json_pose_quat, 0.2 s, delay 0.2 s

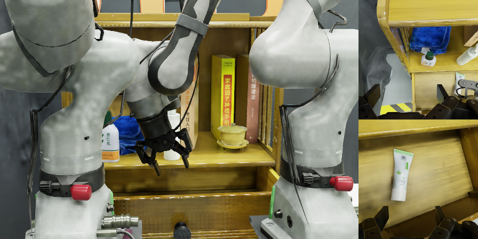R 309 18 35, 15 -35 -92, -26 -91 31, 75. L 351 274 391, 49 0 -87, -5 -100 -2, 88. Camera -813 103 416, 97 -9 -22, -9 -100 0
{"right": {"position": [0.309, 0.018, 0.035], "rotation": [0.169, 0.974, -0.119, 0.097], "gripper": 0.075}, "left": {"position": [0.351, 0.274, 0.391], "rotation": [0.006, -0.968, 0.025, -0.251], "gripper": 0.088}}

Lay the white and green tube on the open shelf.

{"right": {"position": [0.350, 0.024, -0.004], "rotation": [0.156, 0.970, -0.160, 0.091]}}
